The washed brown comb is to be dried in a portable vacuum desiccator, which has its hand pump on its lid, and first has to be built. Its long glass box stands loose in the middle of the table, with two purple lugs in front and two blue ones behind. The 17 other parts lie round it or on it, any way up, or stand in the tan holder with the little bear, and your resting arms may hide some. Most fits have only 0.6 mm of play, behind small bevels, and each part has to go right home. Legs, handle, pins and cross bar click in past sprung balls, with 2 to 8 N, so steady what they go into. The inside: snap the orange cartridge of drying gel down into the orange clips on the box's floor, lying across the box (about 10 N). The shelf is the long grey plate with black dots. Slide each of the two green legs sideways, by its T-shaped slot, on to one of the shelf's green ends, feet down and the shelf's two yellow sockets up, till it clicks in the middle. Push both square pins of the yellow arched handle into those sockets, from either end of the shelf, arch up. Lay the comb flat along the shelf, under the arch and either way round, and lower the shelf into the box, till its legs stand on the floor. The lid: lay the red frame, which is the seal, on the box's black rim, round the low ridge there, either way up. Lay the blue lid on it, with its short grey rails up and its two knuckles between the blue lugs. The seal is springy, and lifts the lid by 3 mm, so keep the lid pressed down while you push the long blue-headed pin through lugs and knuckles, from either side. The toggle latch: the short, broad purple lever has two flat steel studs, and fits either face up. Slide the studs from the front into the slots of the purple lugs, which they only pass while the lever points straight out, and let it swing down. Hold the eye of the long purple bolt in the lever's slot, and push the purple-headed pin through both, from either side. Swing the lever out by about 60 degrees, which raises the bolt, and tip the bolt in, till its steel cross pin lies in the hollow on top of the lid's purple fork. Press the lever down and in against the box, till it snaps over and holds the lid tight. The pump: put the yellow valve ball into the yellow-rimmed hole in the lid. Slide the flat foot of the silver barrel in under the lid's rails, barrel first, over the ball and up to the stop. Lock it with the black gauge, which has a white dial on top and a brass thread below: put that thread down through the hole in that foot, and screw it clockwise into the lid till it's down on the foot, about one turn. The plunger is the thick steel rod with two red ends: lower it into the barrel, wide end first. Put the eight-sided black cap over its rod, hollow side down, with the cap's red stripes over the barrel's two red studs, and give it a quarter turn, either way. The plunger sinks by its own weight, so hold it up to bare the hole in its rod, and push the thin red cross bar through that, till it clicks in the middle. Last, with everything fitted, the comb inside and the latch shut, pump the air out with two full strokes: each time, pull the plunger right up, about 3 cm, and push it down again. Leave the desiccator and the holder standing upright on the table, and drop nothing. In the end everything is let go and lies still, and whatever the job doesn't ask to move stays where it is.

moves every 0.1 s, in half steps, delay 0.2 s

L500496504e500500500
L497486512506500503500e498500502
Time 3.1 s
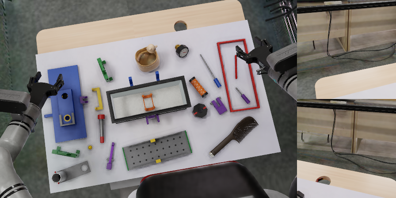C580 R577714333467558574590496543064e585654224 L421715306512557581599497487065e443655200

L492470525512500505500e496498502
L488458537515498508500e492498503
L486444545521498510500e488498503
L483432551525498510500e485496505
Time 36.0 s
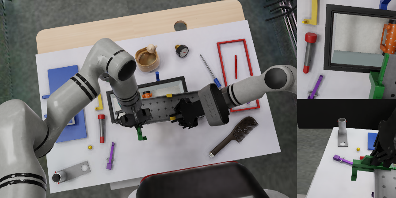C580 R516711272432571480469497595012e608628259 L491711266511594469595499530009e445625256

R509506471494492497490 L493500531508498501492
R509506471494492497490 L493500531508496501492
R507506471494492497490 L493502533508496501492
R507506471496492498490 L493502535508496501492
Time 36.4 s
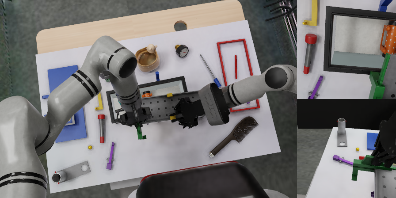C580 R516711272432571480469497595013e608628259 L491711267510594468596499530009e446623257

R509508469496492498490 L500500500500500500492
R509508469494492497490 L500500500
R509508471494494497490 L499500506
R508506477496496498490 L499500512
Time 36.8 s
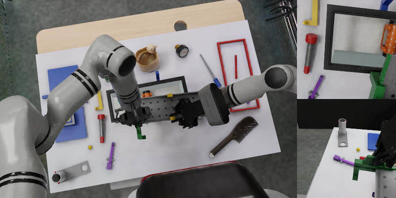C580 R516711272432571479468497595013e608628259 L491711266511594467596500530009e446623257

R508506479496496498490 L499500512
R508508481496494498490 L499502514
R508508481496494498490 L499502514
R508506481496496496490 L499500514
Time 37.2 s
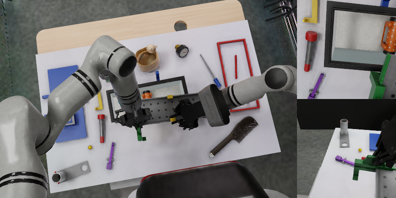C580 R516711271432571479468498595013e608628259 L491711266511594466596500529009e446623257

R508506481498496496490 L499500514
R508508481498494498490 L498500518
R508508481498494498490 L498500520
R508508479496496498490 L498502522
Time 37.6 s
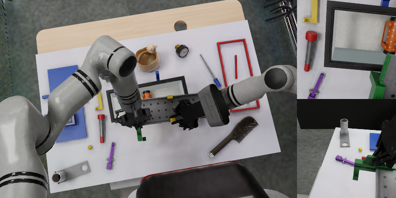C580 R516711271433571479468498595013e608628259 L491711266511594466596500529009e446623257

R508508479496496498490 L498500524
R508506477496494498490 L498500524
R508506477496494498490 L498500524
R508508475496494498490 L497500526
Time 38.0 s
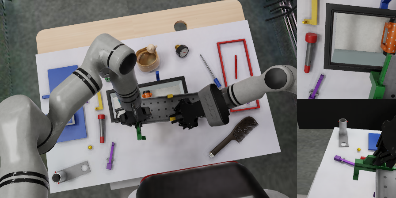C580 R516711272432571480469497595013e608628259 L491711267510593466596500529009e447623257

R508508475496494498490 L497500528506498501492
R509508473494492497490 L497502528506496501492
R509508471494492497490 L497502528506496501492
R509506471494494497490 L497502530506498501492
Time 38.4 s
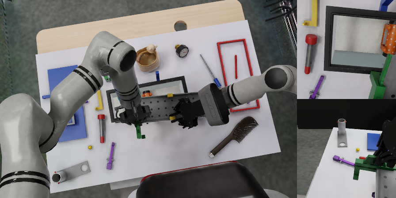C580 R516711272432571480469497595013e608628259 L491711267510593465596500529010e448623258

R509508471496494496490 L500500500500500500492
R509508471496492496490
R508508475496492498490 L499500506
R510508479496494498490 L499500514
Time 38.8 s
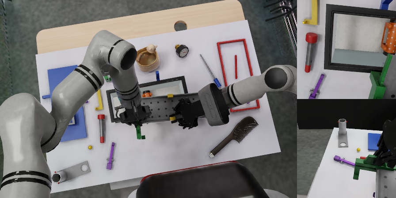C580 R516711271432571479469498595013e608628259 L491711267510593464596500529010e449622258

R508508479496496498490 L499500514
R508508479496496498490 L499500514
R508508479496496498490 L498500516
R508508481496494498490 L498500520
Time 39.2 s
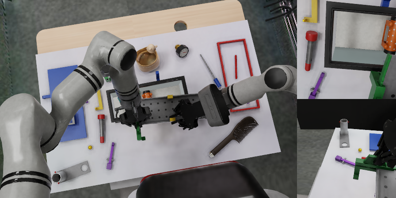C580 R516711271432571479468498595013e608628259 L491711266510592463596500528010e449623258

R508508479496494498490 L498502522
R510506477496494496490 L498502522
R508506477496494496490 L498500522
R508508477496494498490 L498500524
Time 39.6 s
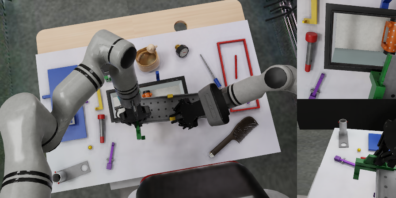C580 R516711271432571479469498595013e607628259 L491711267510592463596500528010e450622258

R509508473496494498490 L498502524
R509508471496494498490 L498502524
R509508471496492498490 L497502526
R509508471496492498490 L497502528
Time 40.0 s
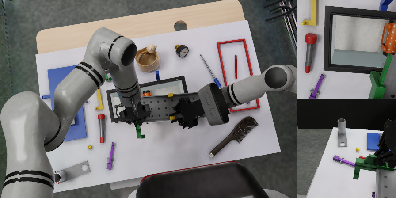C580 R516711272432571480469497595013e608628259 L491710268510592462596500528010e451622258

R509508471494492497490 L497502528
R509508469494492497490 L497502528
R509506467494492497490 L497502528
R509506467494492497490 L497502530
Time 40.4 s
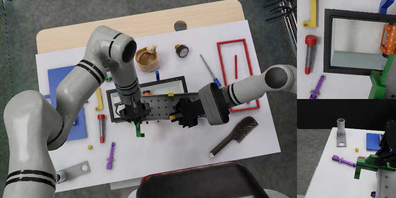C580 R516711273432571481469497595014e608628259 L491710269510592462596501528010e453621259

R509506467494492497490 L497502530e511484507
R509508467494492495490 L497502528
R509506467494492497490 L497500532506498501491
R509508467494492497490 L497502534506498501490
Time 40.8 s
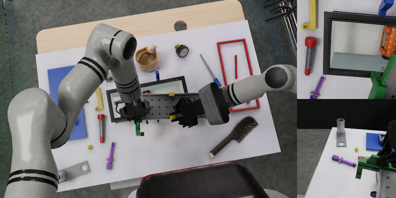C580 R516711273432571481469497595014e608628259 L490710270510592462596501528011e455620260

R509508465494492497490 L497502530506498501490
R509508465494492497490 L497502526506498501490
R509508465494492497490 L497502528508498501490
R509508465494492497490 L497502530508498501490
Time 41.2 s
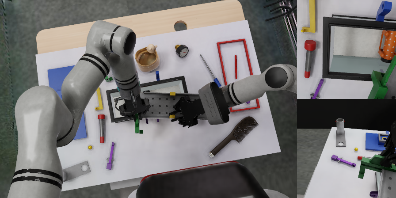C580 R516711273432571481470496595015e608628259 L490710272510592461596500527012e458618260

R509508465494492497490 L497502532508496501490
R510508463492492497490 L497502530508496501490
R510508463492492497490 L495502530506498501490
R510508463494490495490 L495504532506498501490e524488502
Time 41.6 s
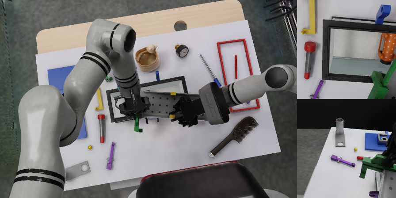C580 R516711273432571481470496595016e608628259 L490710273511592461596500527012e460618260

R508506461494490495490 L495502530508498503490
R510508461494490497490 L497504530508498503490
R510508461494490497490 L495504532508498503490
R510508461492492497490 L500500500500500500490
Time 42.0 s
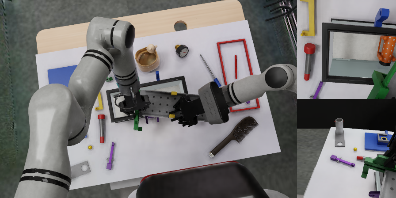C580 R516711274432571482470496595016e608628259 L490710274511591461596500527013e464617261

R508508461492492497490 L500500500
R507508465494492497490 L499500508
R509508471494492497490 L499500514
R509508471494494497490 L499502514
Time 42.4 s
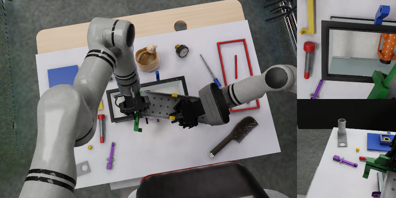C580 R516711272432571480469497595017e608628259 L490710273511591459596500527013e467616260

R509508471494494497490 L499502514
R509508471496494498490 L499502514
R507508473496494498490 L499502514
R509508473496492496490 L498502516
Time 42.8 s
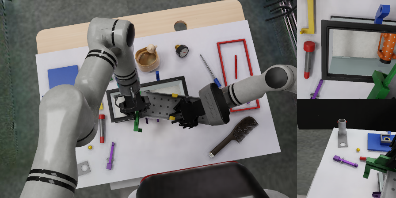C580 R516711272432571480469497595017e608628259 L490710273511591459596500527013e467616260

R509508473494492495490 L498502516
R509508473496494498490 L498500516
R509508473496494498490 L501500514
R509508473496494498490 L499502514
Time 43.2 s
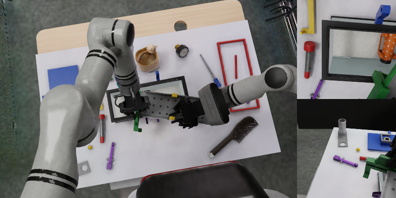C580 R516711272432571480469497595017e608628259 L490710273511591459596500527013e467616260

R509508473496492498490 L498502516
R508508475494494497490 L498502516
R508508475494494497490 L498502516
R508506475496494498490 L498502516
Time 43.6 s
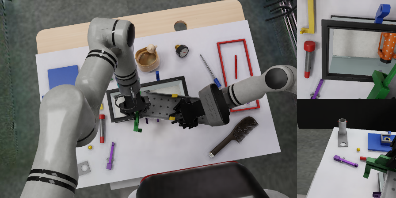C580 R516711272432571480469497595017e608628259 L490710273511591459596500527013e467616260

R506506475496494498490 L498502516
R506506475496494498490 L498502516
R507504473496494498490 L499500506506498501490
R507504473496494498490 L500500496506496501490
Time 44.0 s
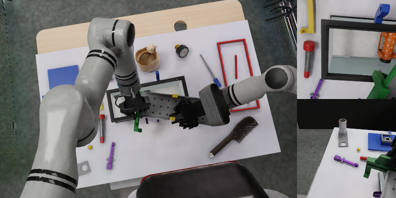C580 R516711272432571480469497595017e608628259 L490710273511591459596500527013e466617260

R506502475496494498490 L501500492506496499490
R506500478 L503500490506496499490
R506500482 L503500488
R503500488 L501500486504496498490
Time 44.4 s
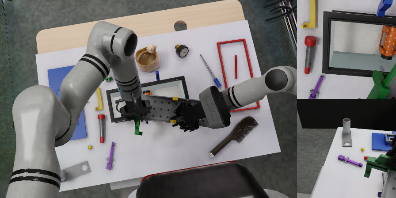C580 R517711269433571478467498594016e608628258 L491710270511591461596501528013e455619260

R501498492 L504500484
R501496492 L504500484502496500490
R500496496 L506500482
R500496500 L506500480
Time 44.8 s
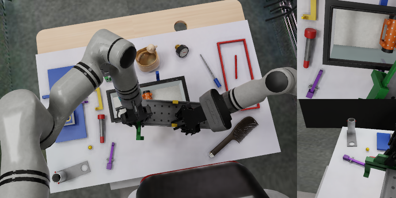C580 R517711266434571476465499594015e609627258 L492709266512592463595500530013e448620259

R498496502 L508500479502498498490
R498496504 L508498479504496498490
R498496502 L510498483
R498496502 L509498487
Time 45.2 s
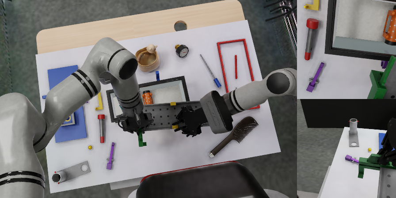C580 R518710265434571475464500593013e610627258 L493709261512592463595501532010e445622258

R496496502 L509500491
R495498506 L508500497
R496498504 L508500497502498498493
R496496504 L509500495
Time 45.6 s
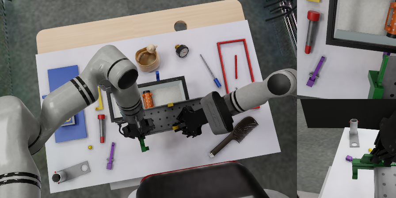C580 R518710265435572475464500593012e610626258 L493709257512592464595501533008e442622256

R496496504 L509498493
R498496504 L509498495502498496494
R498498504 L508500497
R496498504 L508500501
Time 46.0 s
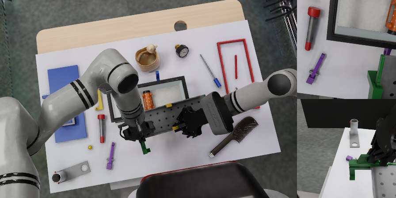C580 R518709265435572475464500593011e610626258 L494709255512593464594501533007e441623256

R495498506 L506500503
R495498506 L506500503
R495498506 L506500503
R495498506 L506500503
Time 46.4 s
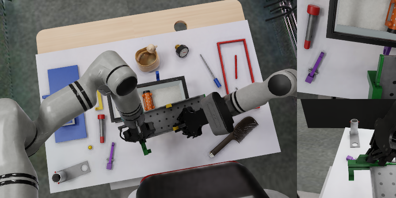C580 R518709264435572475464500593011e610626258 L494709255513593465594500534007e440623256

R495498506 L506500503
R495498506 L506498503
R496498504 L506498503
R496498502 L506498503
R496498502 L506498503
L506498501
L506498501
L504500498
L504500496
L505500494502498500494
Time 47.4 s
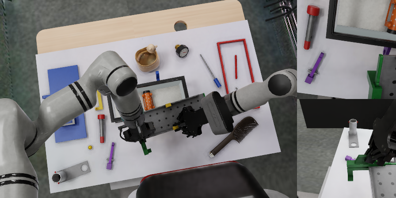C580 R518709265434572476465500594010e610626258 L494709255513593465594500534007e440623255

L503498492
L503498492
L503500494
L503500494
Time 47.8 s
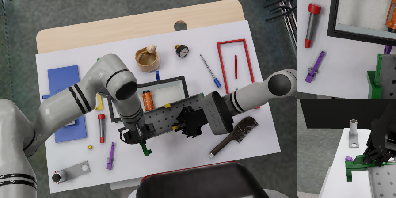C580 R518709265434571476465499594010e610626258 L494709254513593466594500535007e439623255

L502500496
hold
hold
hold
